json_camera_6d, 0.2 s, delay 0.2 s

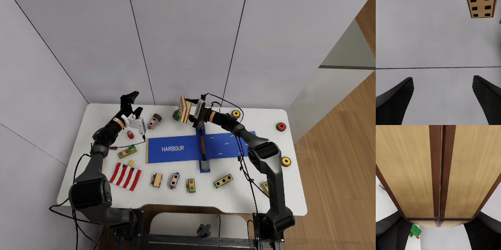R -9 -90 1058, -87 -35 34, 25 -92 -31, 63. L -219 -102 949, 42 -67 61, 2 68 74, 84. Camera 1089, 0 -48 -88
{"right": {"position": [-0.009, -0.090, 1.058], "rotation": [-0.426, 0.188, -0.885, 0.247, -0.917, -0.314], "gripper": 0.063}, "left": {"position": [-0.219, -0.102, 0.949], "rotation": [0.907, 0.297, -0.299, 0.021, 0.678, 0.735], "gripper": 0.084}}

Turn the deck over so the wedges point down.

{"right": {"position": [-0.069, -0.046, 1.041], "rotation": [-0.188, 0.522, -0.832, 0.042, -0.842, -0.538], "gripper": 0.050}, "left": {"position": [-0.115, -0.008, 0.942], "rotation": [0.583, 0.494, -0.645, -0.043, 0.811, 0.583], "gripper": 0.086}}
